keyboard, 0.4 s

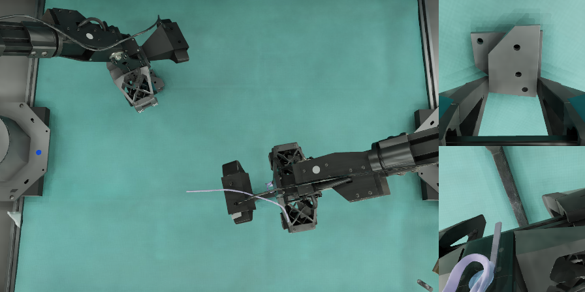R 116 754 62, 1 100 0, -17 0 99, 64. L -185 787 287, 0 100 1, 45 1 -89, 38. Camera 805, -2 98 20, 100 2 0

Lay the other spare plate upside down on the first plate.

R> a1 f28 w1 L> z27
